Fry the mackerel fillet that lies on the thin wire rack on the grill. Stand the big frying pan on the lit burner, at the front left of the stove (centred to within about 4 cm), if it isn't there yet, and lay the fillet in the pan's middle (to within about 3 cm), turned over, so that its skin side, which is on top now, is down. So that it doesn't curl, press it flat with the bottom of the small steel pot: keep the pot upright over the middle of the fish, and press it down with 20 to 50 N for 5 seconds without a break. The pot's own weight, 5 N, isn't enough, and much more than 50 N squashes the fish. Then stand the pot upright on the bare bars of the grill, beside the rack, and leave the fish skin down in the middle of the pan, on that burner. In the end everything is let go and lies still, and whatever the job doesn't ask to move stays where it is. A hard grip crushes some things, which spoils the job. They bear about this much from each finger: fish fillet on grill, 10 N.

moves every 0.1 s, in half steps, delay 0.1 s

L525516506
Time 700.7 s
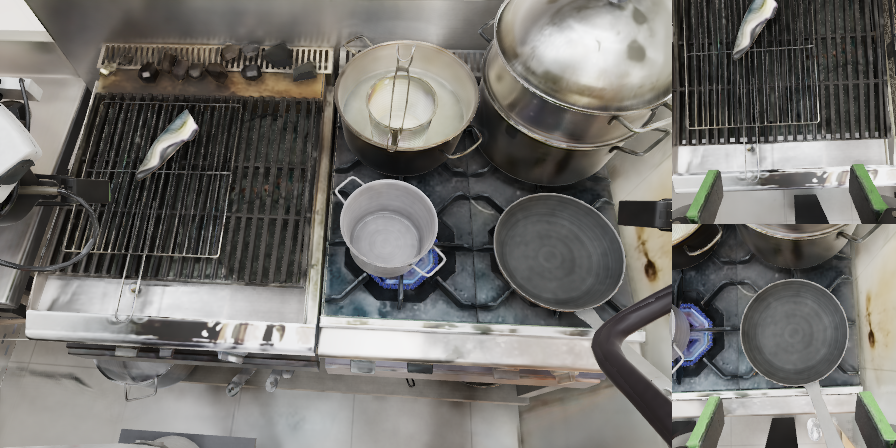C564 R593632315502588547600500494086e570587167 L411631325501587548600501495085e421588175

L550532512
L573546519
L568538517
L573540519
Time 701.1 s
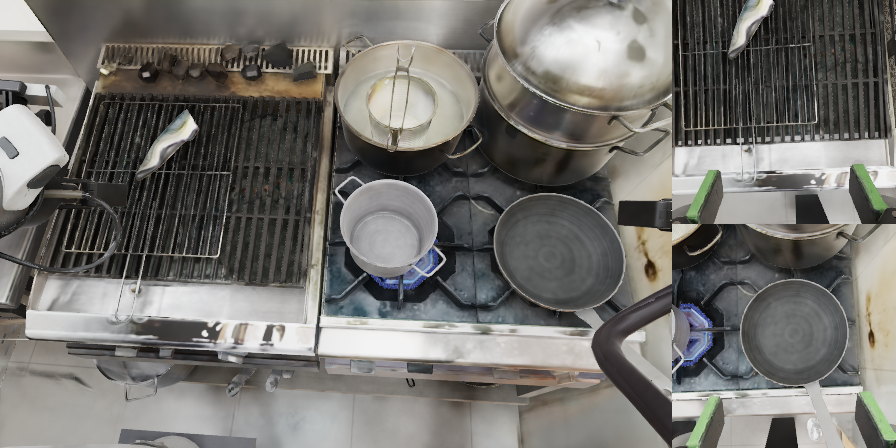C564 R593632315502588547600500494086e570587167 L415635326500588548600503495085e421587176

L577540519
L587546521
L572536517
L575538518
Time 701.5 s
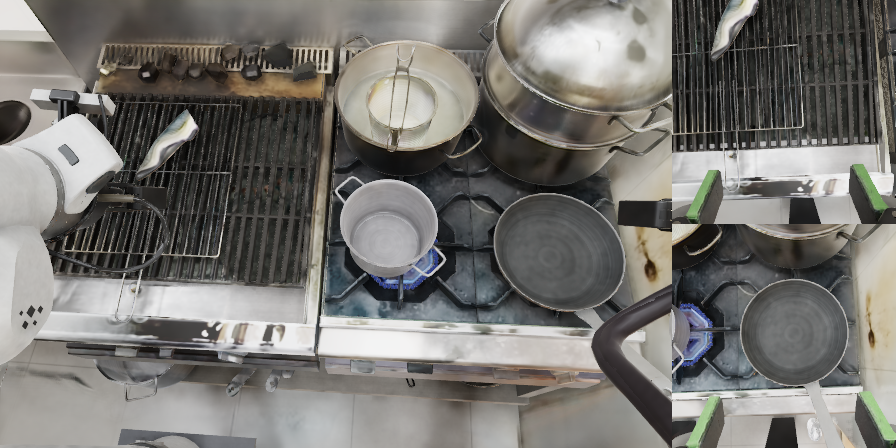C564 R593632315502588547600500494086e570587167 L426642329499588548600504494085e421584178

L577540519
L589548520
L571538515
L574540516
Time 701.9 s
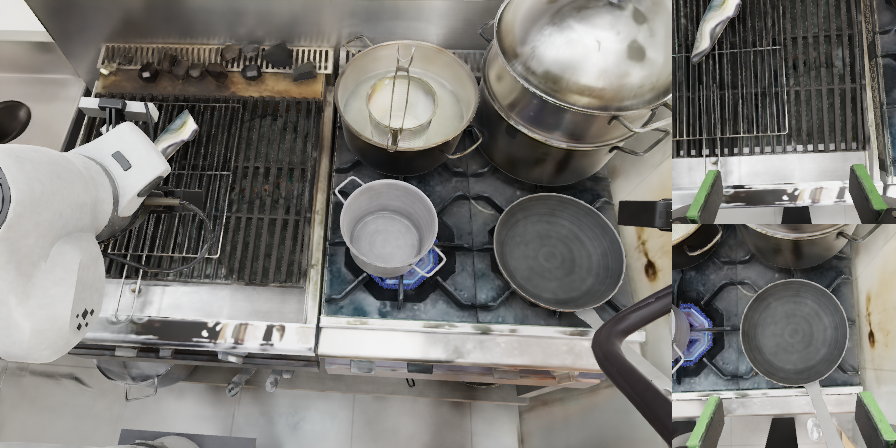C564 R593632315502588547600500494086e570587167 L434647331499588548600504494085e421581182

L577542519
L589548520
L573540514
L576542515
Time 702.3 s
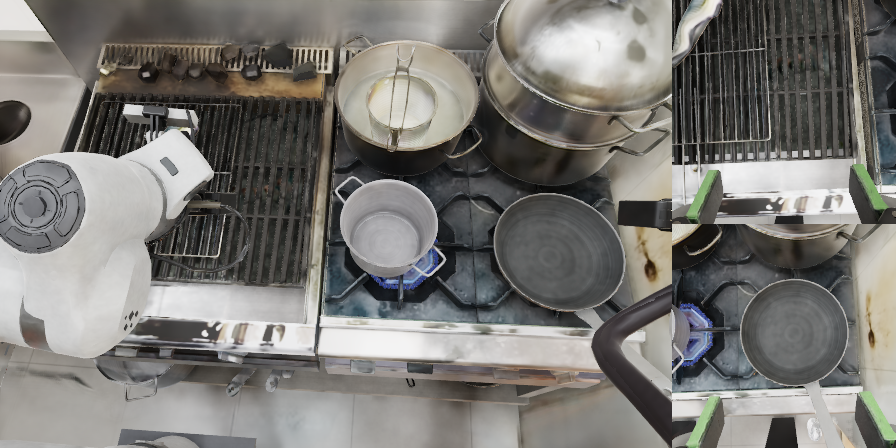C564 R593632315502588547600500494086e570587167 L445654333499587549600504494085e422576188

L579544518499498494500
L591548519499498494500
L574536516
L579536518497498495500
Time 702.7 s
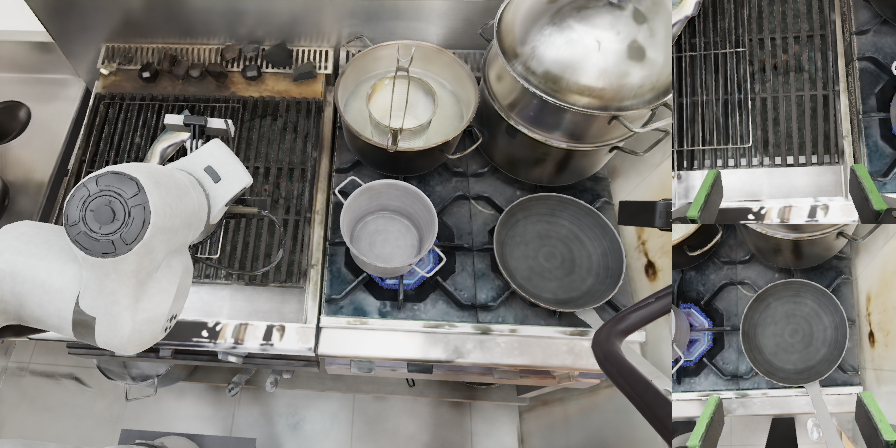C564 R593632315502588547600500494086e570587167 L452660335499587549600504494085e424571195

L584536523498498492500
L592542525498498492500
L595548528494498492460
L592552532489498492460
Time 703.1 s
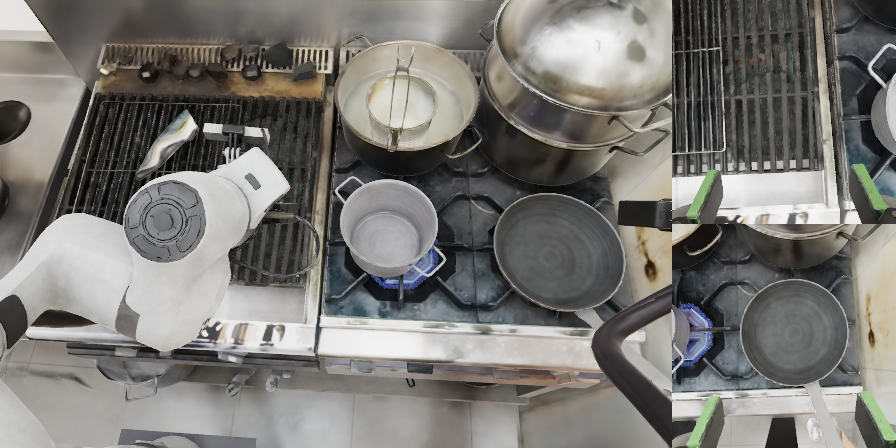C564 R593632315502588547600500494086e570587167 L463667336501588548600503493084e427567203

L584548533487498491460
L585550535483498488470
L585552535477500484480
L574544531480500485490
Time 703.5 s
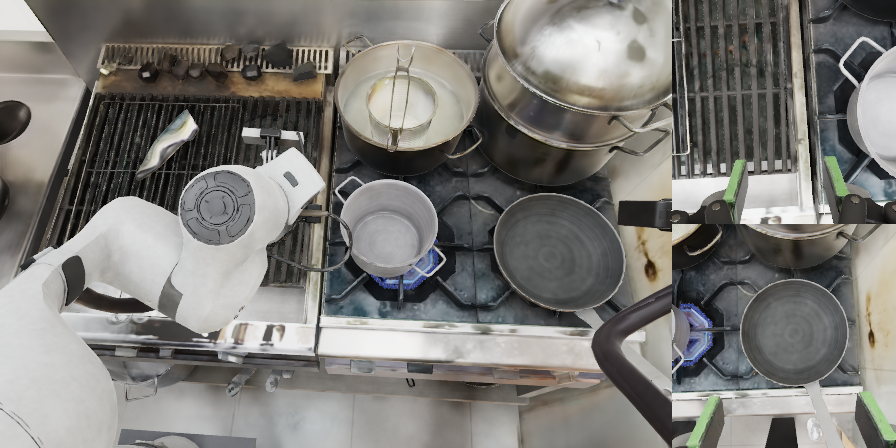C564 R593632315502588547600500494086e570587167 L475675338504591541600499493043e431563219

L574544531474500483500
L571542529472498482500
L567538526471500481500
L551526520478500486500
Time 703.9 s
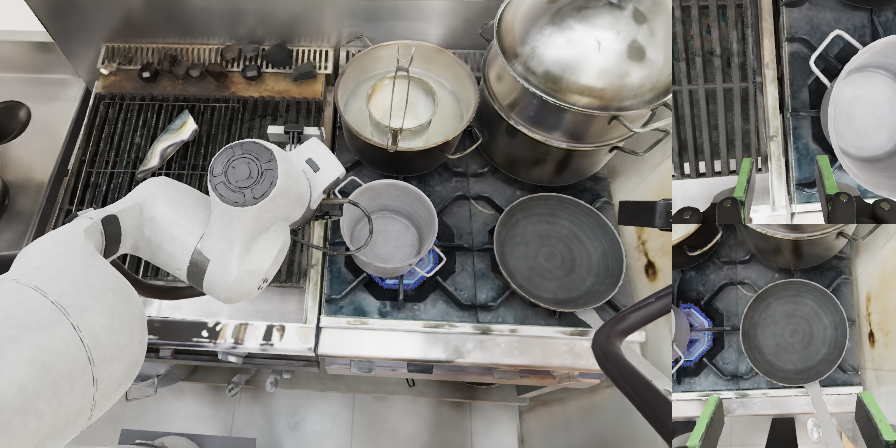C564 R593632315502588547600500494086e570587167 L483681341510594532599492493043e432561232

L545522516479502488500
L542518509481502489500
L541514507481504489500
L537510507482504491500
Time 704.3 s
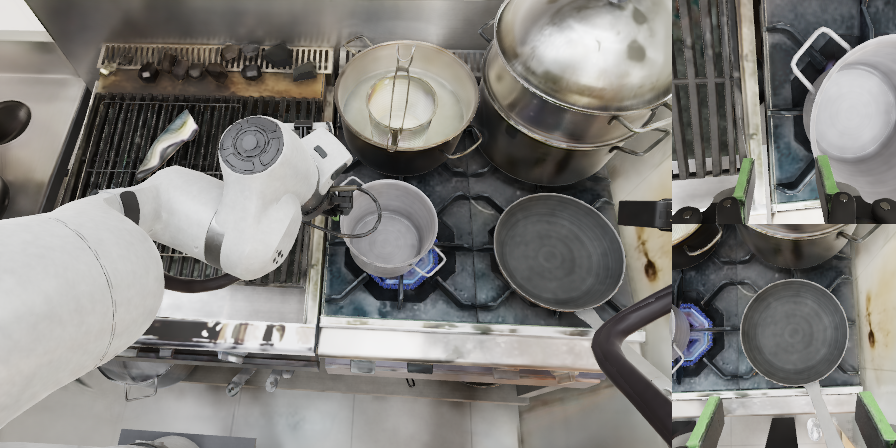C564 R593632315502588547600500494086e570587167 L488686343515596523599486494043e432561243

L534508506485504492500
L532506507485504492500
L531506505487502491500
L531506505488502493500
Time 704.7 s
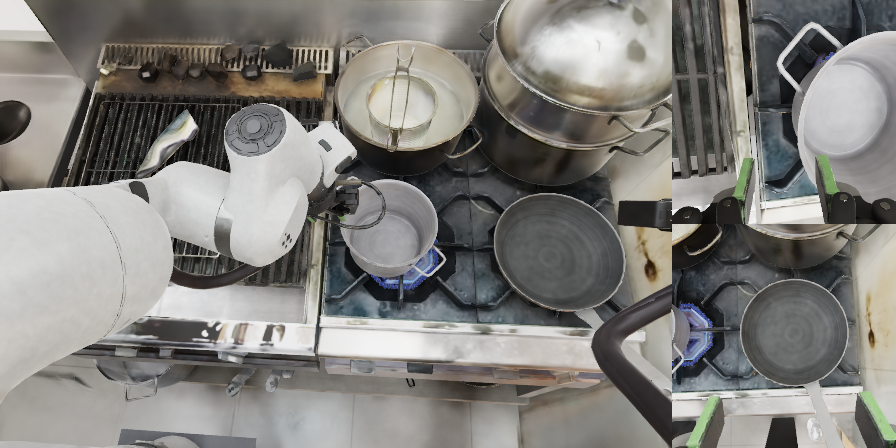C564 R593632315502588547600500494086e570587167 L491688343518597517598482495043e432561248

L527502505490502494500
L521498503493502494500
L517494503494502496500
L513492500496502495500
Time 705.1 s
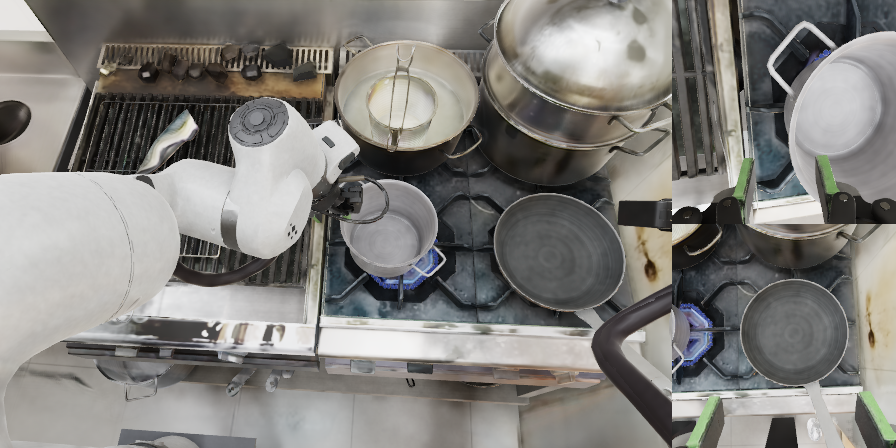C564 R593632315502588547600500494086e570587167 L492690344520597514598481495043e432562251

L513490500
L513490500
L511492499
L506494499
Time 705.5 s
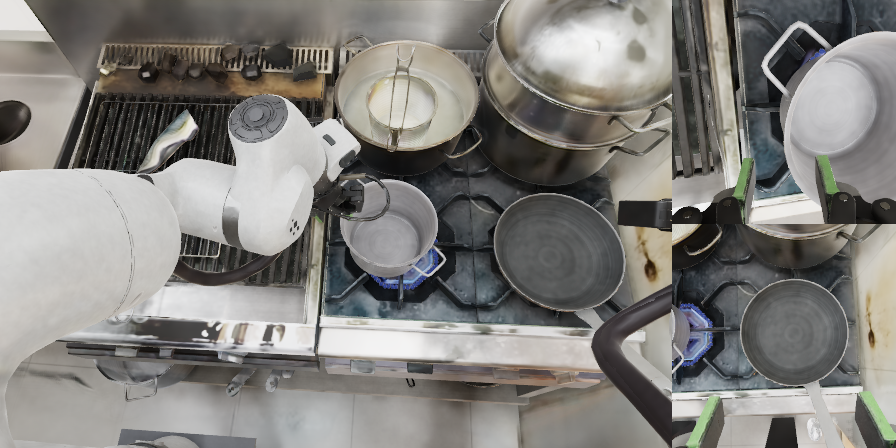C564 R593632315502588547600500494086e570587167 L493689344521597513598479495043e432562251

hold
hold
hold
hold
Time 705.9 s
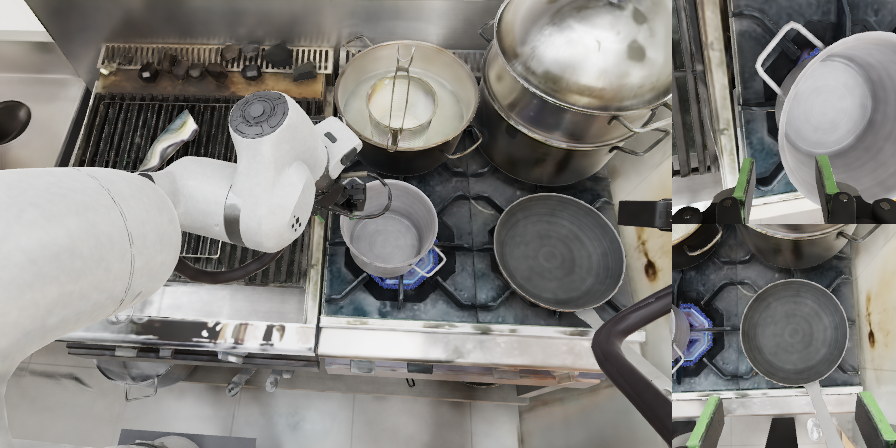C564 R593632315502588547600500494086e570587167 L494689344522597512598479495043e432562252

L504526505
L508546507
L512560512
L514562516
L513556518
L513546518
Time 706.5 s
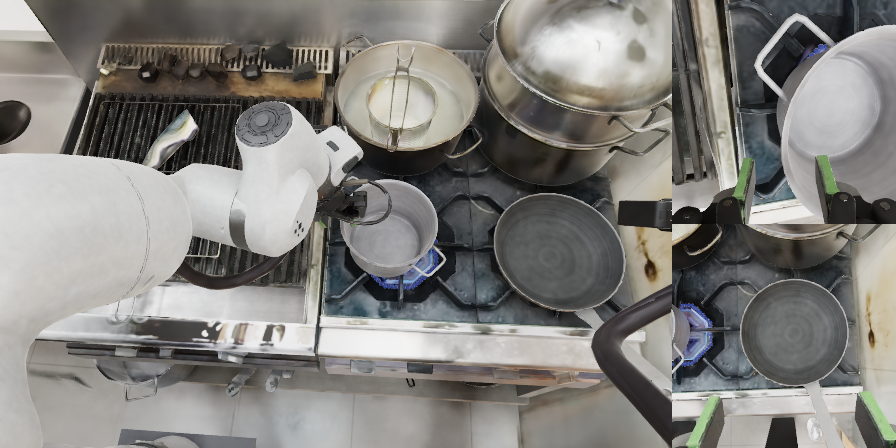C564 R593632315502588547600500494086e570587167 L495696344522597511597478494043e433563257

L511530515
L510522513
L510518513
L510518513
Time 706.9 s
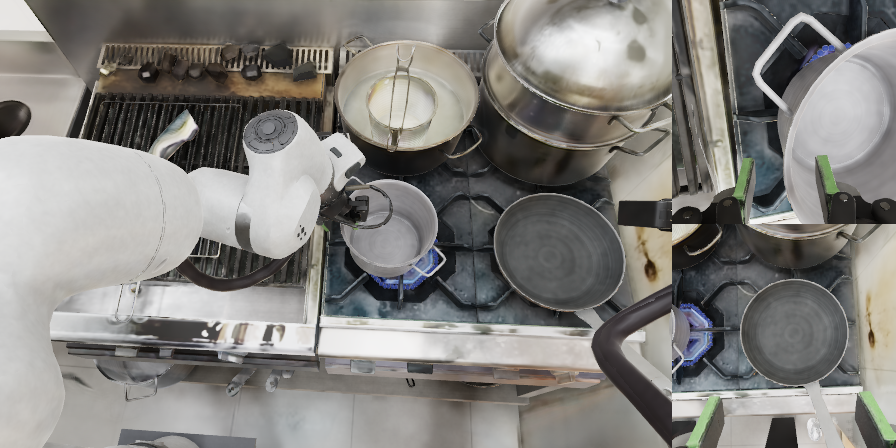C564 R593632315502588547600500494086e570587167 L496701345522597510597478494043e433565263

L510518511
L510520511
L510518511
L508512512
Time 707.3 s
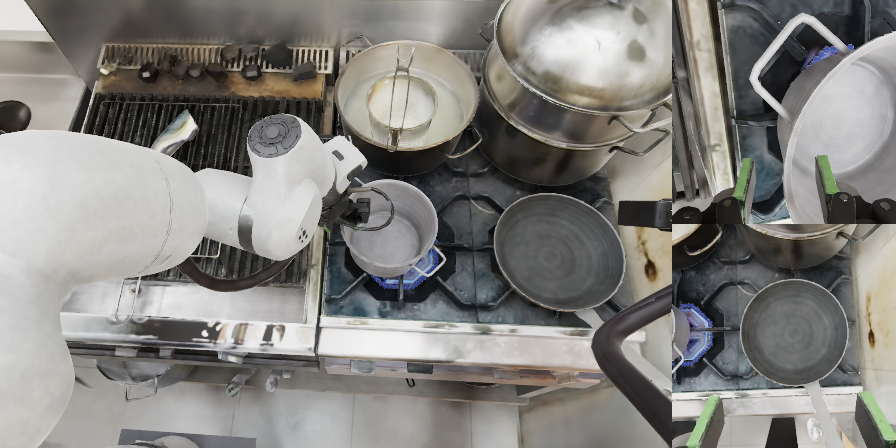C564 R593632315502588547600500494086e570587167 L496704345522597510597479494043e434566266

L507508510
L507502510505498502460
L506500508505498502460
L506500508504498500460
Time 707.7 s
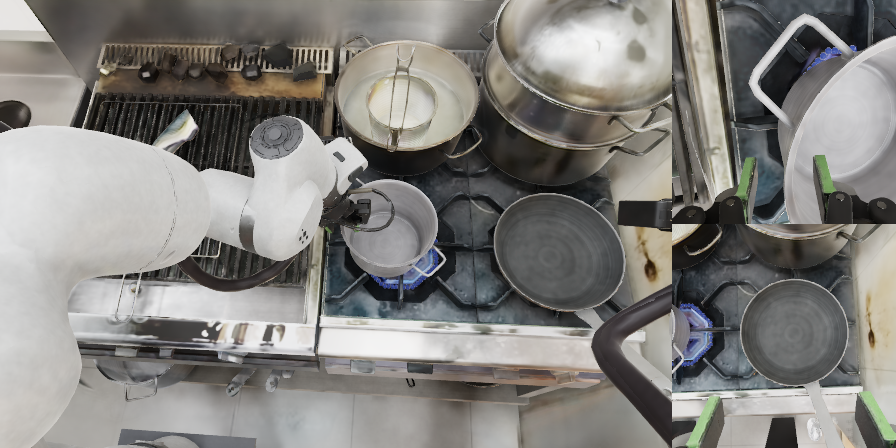C564 R593632315502588547600500494086e570587167 L497704345522597510598479494035e434567267

L505500506504498500470
L504500505504498500480
L502502504503498501489
L501502502502498499491
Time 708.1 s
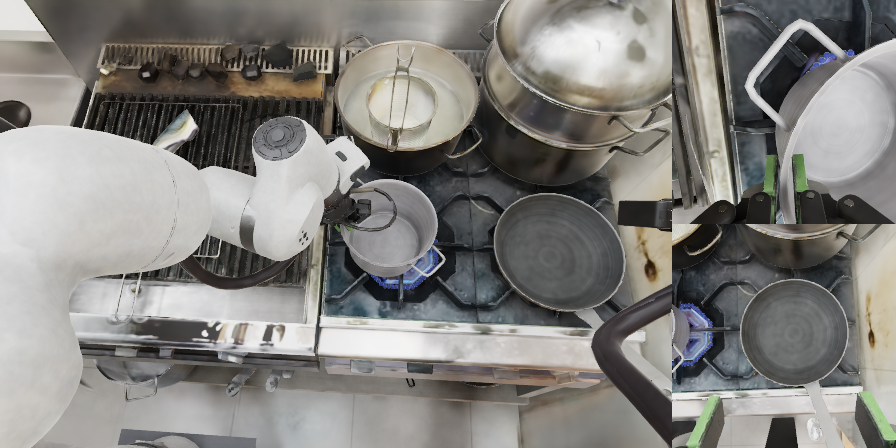C564 R593632315502588547600500494086e570587167 L497704346521597512598479494009e434567267

L500502500500500500491
L500502500500500500491
hold
hold
